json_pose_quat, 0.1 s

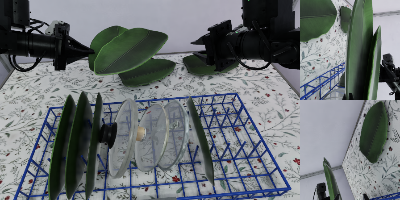R 471 -150 217, 74 51 -44, -37 -25 -90, 26. L 500 142 206, 30 -87 -39, 2 -40 92, 2. Camera 37 -11 486, 69 -1 -73, -6 -100 -3
{"right": {"position": [0.471, -0.150, 0.217], "rotation": [0.468, -0.751, 0.397, -0.244], "gripper": 0.026}, "left": {"position": [0.500, 0.142, 0.206], "rotation": [0.539, 0.828, 0.092, 0.123], "gripper": 0.002}}

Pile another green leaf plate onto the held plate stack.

{"right": {"position": [0.480, -0.179, 0.199], "rotation": [0.469, -0.759, 0.382, -0.241]}, "left": {"rotation": [0.539, 0.828, 0.092, 0.124], "gripper": 0.000}}
